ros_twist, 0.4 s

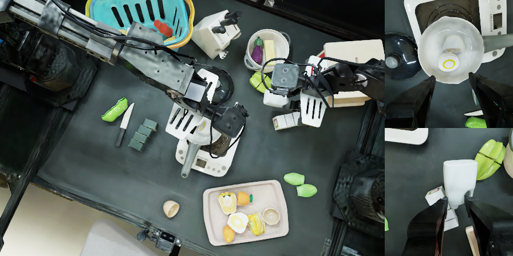R 127 -151 107, -5 26 -97, 98 18 0, 21. L 7 50 118, 0 -15 -99, -99 13 -2, 45. Camera -108 14 706, 14 5 -99, 37 -93 1

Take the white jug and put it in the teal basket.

right_twist: {linear: {x: -0.053, y: 0.065, z: 0.048}, angular: {x: 0.43, y: -0.24, z: -0.10}}
right_gripper: {position: 0.000}
left_twist: {linear: {x: -0.001, y: 0.023, z: 0.076}, angular: {x: -0.71, y: 0.01, z: 0.06}}
left_gripper: {position: 0.061}
